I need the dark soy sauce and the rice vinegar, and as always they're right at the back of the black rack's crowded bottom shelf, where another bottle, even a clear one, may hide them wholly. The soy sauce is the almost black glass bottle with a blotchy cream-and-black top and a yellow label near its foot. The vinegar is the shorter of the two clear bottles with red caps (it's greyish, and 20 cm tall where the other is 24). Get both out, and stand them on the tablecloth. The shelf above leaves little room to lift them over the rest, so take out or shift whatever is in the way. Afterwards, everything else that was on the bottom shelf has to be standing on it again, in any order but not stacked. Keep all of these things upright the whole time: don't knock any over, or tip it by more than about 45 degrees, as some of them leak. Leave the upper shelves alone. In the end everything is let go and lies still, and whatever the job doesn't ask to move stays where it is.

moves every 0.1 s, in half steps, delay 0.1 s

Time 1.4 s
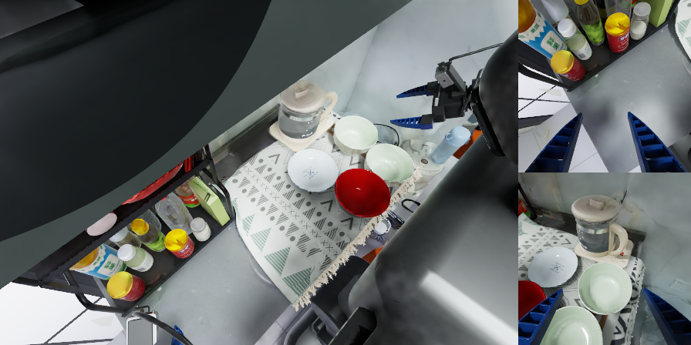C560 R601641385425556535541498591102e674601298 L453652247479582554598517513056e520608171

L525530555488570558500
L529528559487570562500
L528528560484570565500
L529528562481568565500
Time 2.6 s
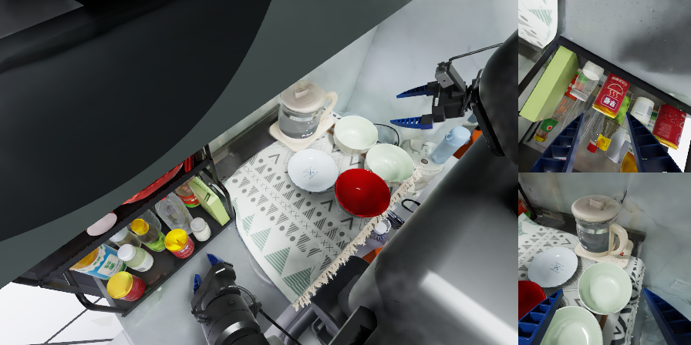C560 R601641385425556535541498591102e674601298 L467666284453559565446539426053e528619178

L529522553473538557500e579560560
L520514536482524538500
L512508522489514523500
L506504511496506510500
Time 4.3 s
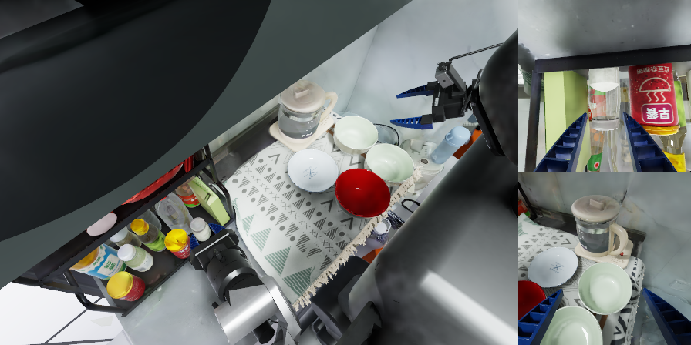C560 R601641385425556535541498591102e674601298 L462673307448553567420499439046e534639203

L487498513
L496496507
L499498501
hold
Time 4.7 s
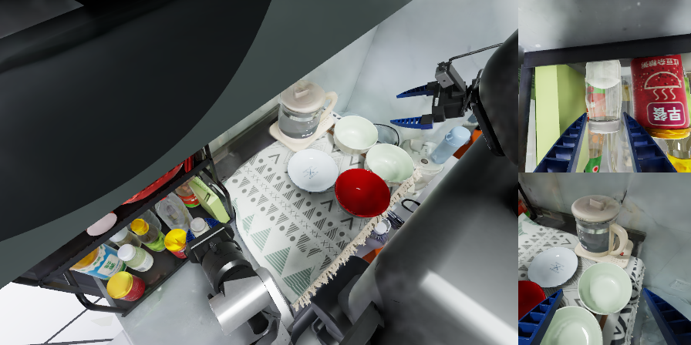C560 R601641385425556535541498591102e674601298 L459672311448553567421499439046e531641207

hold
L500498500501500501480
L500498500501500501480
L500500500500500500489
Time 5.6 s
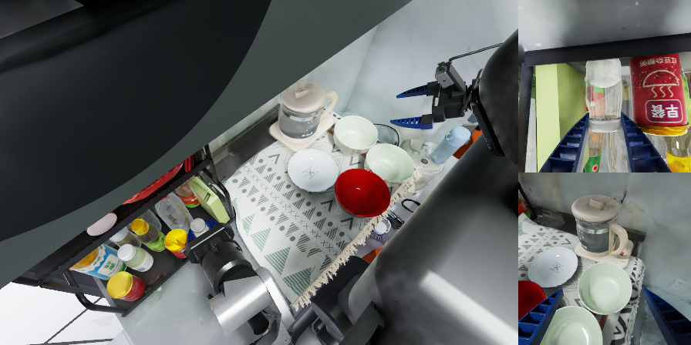C560 R601641385425556535541498591102e674601298 L459671311448553567421499439038e531641207

L499480504
L500490503
L499494501
L499496501
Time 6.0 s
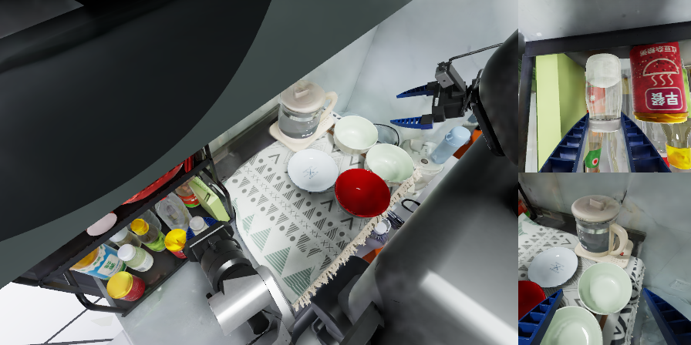C560 R601641385425556535541498591102e674601298 L459668311448553567421499439038e530641207

L499496501
L500494503
L500496503
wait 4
L507496487
L511492474500502500490
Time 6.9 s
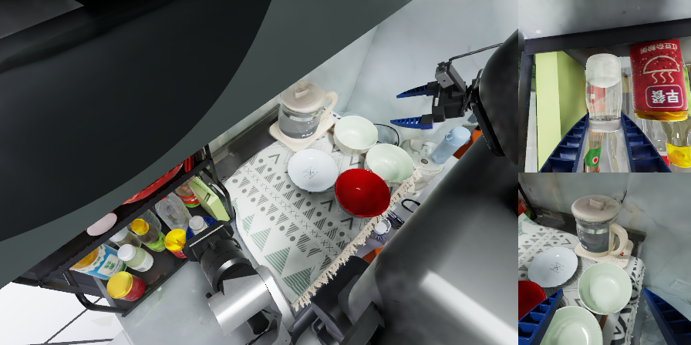C560 R601641385425556535541498591102e674601298 L459668311448552567421499439038e530640206

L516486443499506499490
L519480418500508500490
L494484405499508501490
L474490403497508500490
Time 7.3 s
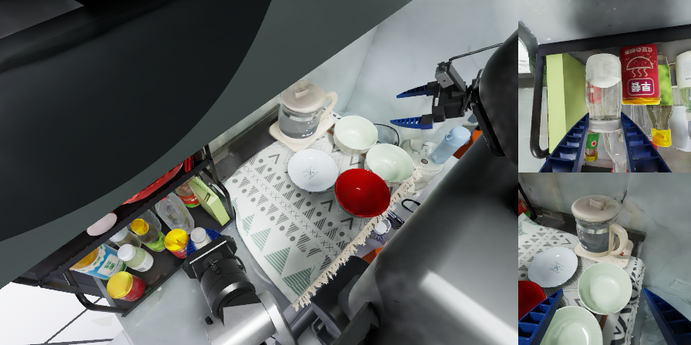C560 R601641385425556535541498591102e674601298 L462664300451552570418500443038e529633193

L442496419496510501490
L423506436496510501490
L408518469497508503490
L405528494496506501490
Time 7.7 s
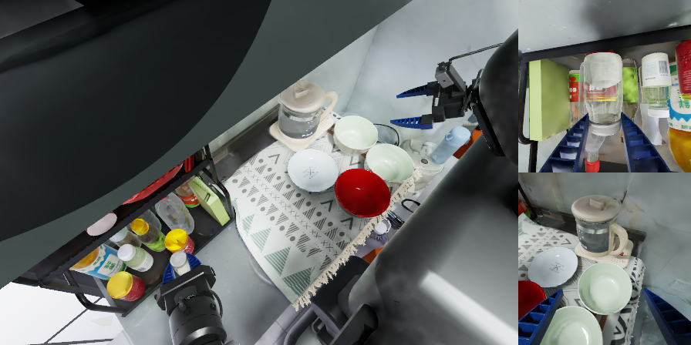C560 R601641385425556535541498591102e674601298 L453663287456552573414500449038e517617178

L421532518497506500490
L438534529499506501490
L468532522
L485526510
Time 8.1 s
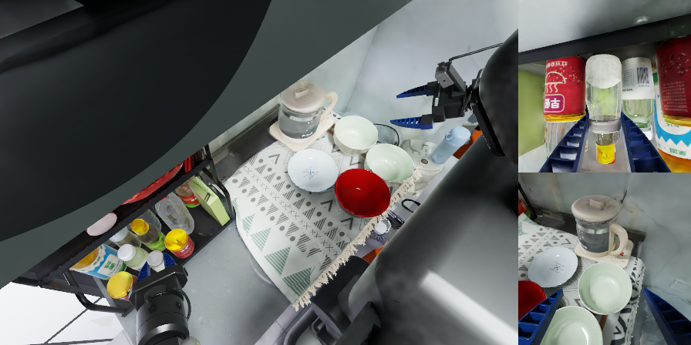C560 R601641385425556535541498591102e674601298 L436670289459552575412499452038e498612182

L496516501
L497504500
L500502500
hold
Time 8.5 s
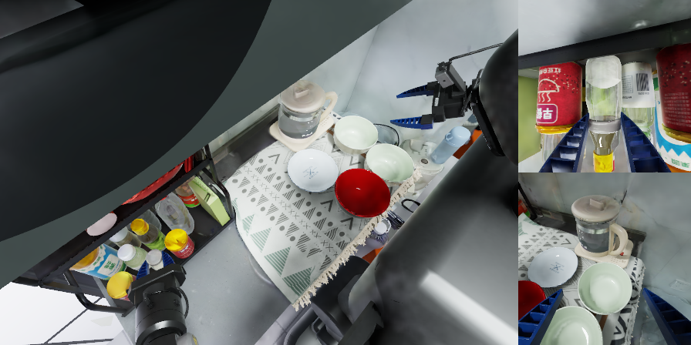C560 R601641385425556535541498591102e674601298 L435672290459552575412499453038e495612184

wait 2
L501502499500500500514
L501502499500500500510
L500490497503500500506
L500478497506500503500
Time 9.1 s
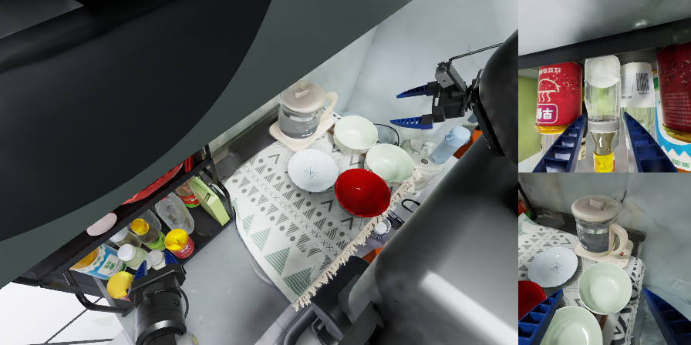C560 R601641385425556535541498591102e674601298 L435671290459552575412499453048e496612183

L506450500510498507500
L511430503517496508500
L526416517524494512500
L537412531529494517500
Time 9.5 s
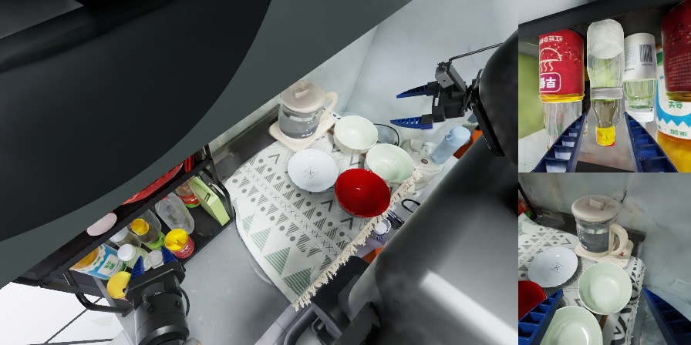C560 R601641385425556535541498591102e674601298 L436660291455542579413499451048e502614182

L547416546533494518500
L550424554533492518500
L549438556528494514500
L543446553527496512500
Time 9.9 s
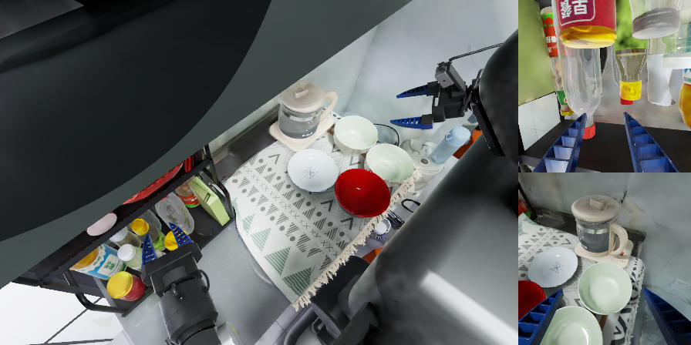C560 R601641385425556535541498591102e674601298 L446644300447518583415498447048e519627186

L529462536519496510500
L522480524510498504500
L509490511
L504496504
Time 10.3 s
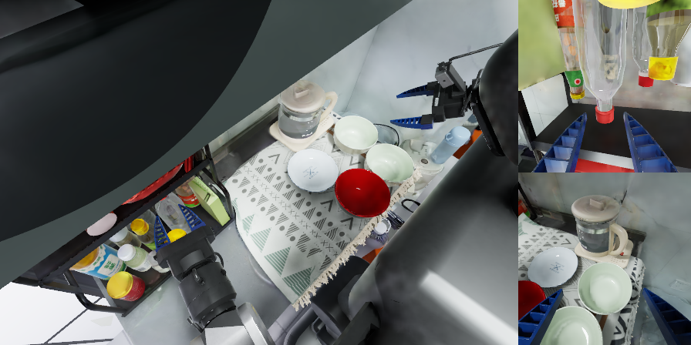C560 R601641385425556535541498591102e674601298 L451637307445506583417500445048e527634193

hold
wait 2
L496498510
L489498520
L477500536
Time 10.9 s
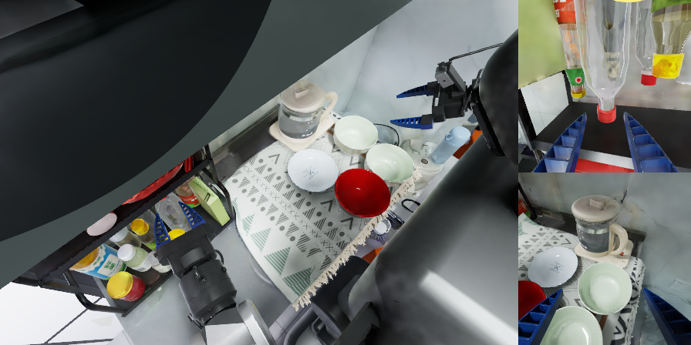C560 R601641385425556535541498591102e674601298 L451636308445505583416500445048e526635195

L467502549
L471498541
L481498529
L489500511
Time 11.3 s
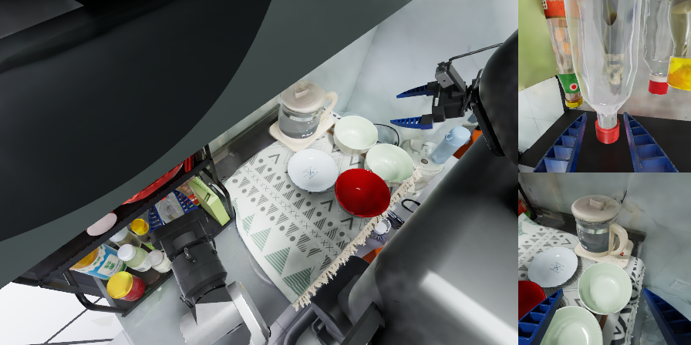C560 R601641385425556535541498591102e674601298 L446637316445505584416500445048e522638203

L494500503
hold
hold
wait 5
L500500500501500501466
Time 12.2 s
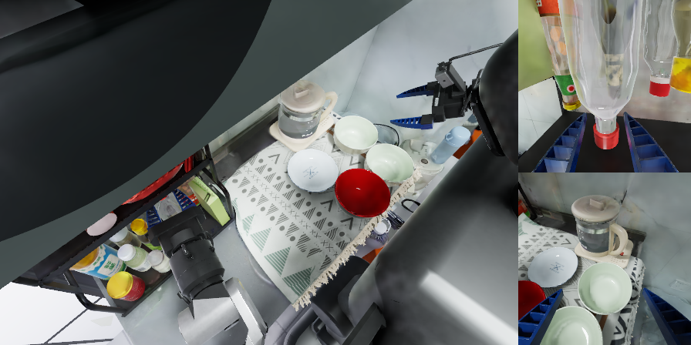C560 R601641385425556535541498591102e674601298 L445636317445505583416500445048e521639204

L500500500503500500466
L501500501500500500479
L501500501500500500486
L501492501500500500486
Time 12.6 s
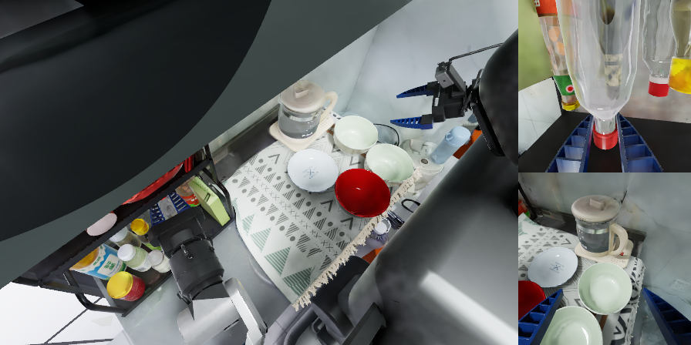C560 R601641385425556535541498591102e674601298 L444637317445505583417500445028e521639204

L501486501501500499486
L501478501
L500470500
L499472501
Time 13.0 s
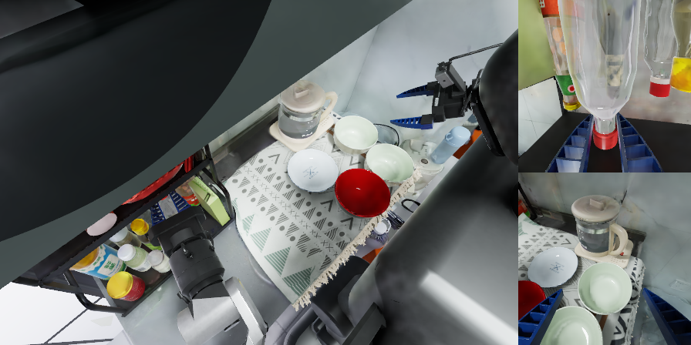C560 R601641385425556535541498591102e674601298 L445636317445507583416500445028e521639204

L497478500
L499486501
L499486501
L500486500
L500486500
L499488501
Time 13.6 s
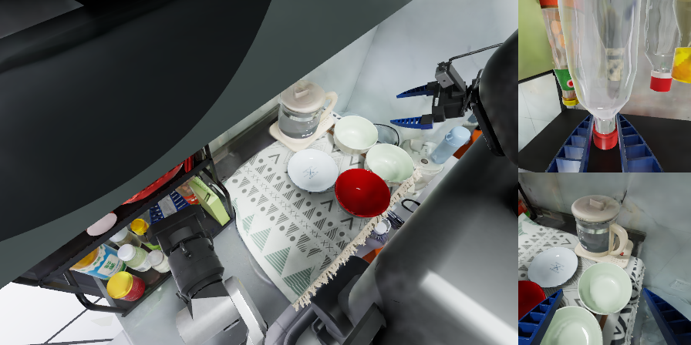C560 R601641385425556535541498591102e674601298 L445634317445506583416501445028e521639205

L497494500
L500496500
hold
hold
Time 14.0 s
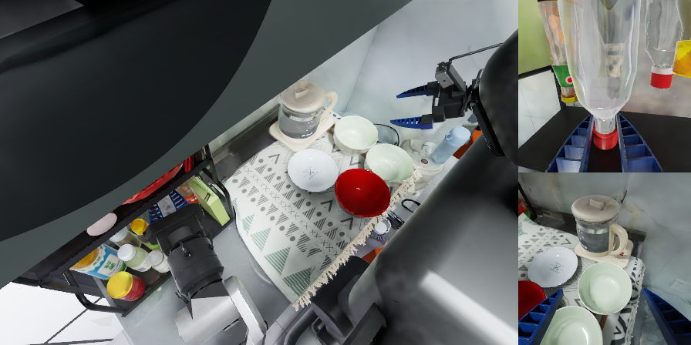C560 R601641385425556535541498591102e674601298 L445633318445505583417500445028e522639205

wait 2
L514500500
L525500500
L545502496500498500490
L558502489
L563500472499498499490
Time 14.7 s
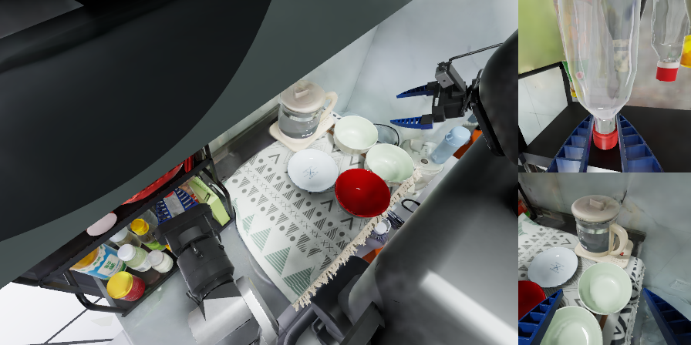C560 R601641385425556535541498591102e674601298 L451632317444504583417500444028e528639204

L562498457499496499490
L554496438499494499490
L550494426499492499490
L525498408499488499490
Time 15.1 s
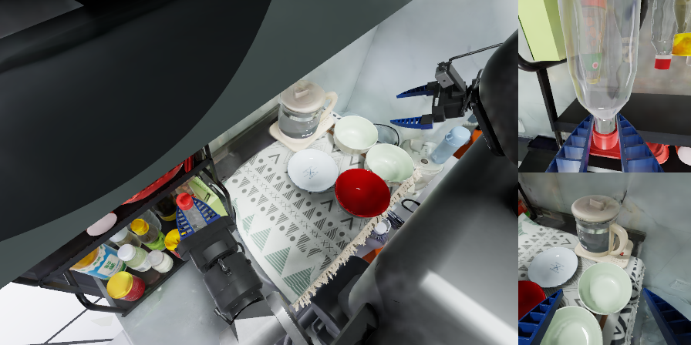C560 R601641385425556535541498591102e674601298 L461630309442504581419500442028e542636199

L504502395499488499490
L469512392497486500490
L445518391496484499490
L426524398496484499490
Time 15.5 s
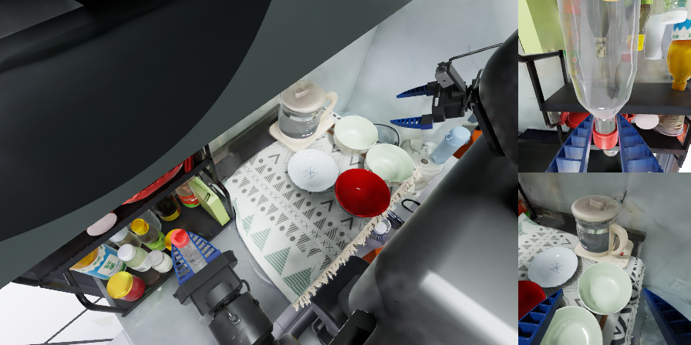C560 R601641385425556535541498591102e674601298 L460630286434503575425500433028e550622184

L417526405497484500490
L410526415497484500490
L407526421497486500490
L420518439500488500490
